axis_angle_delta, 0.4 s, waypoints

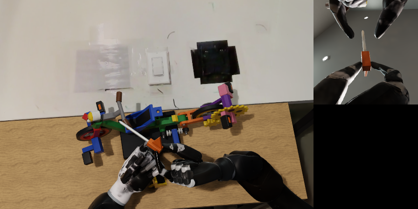R 347 -13 292, 65 68 35, -76 58 28, 14, tips 14 92 167, 13 125 187, 6 91 124, -8 97 116, -31 110 118. L 354 13 253, 9 -33 94, 75 -60 -28, 30, tips -12 95 163, -12 148 170, -3 110 116, 11 112 111, 35 114 109. Camera 139 15 1118, 35 -4 -94, -12 -99 0

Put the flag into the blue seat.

right gripper: 0.0; thumb: 0.0 -0.1 0.0; index: 0.0 0.0 0.0
left position: 0.6 -1.1 3.4; rotation: -0.12 -0.27 -0.96 2.0; gripper: 3.7; thumb: 0.0 0.1 0.0; index: 0.0 0.0 0.0
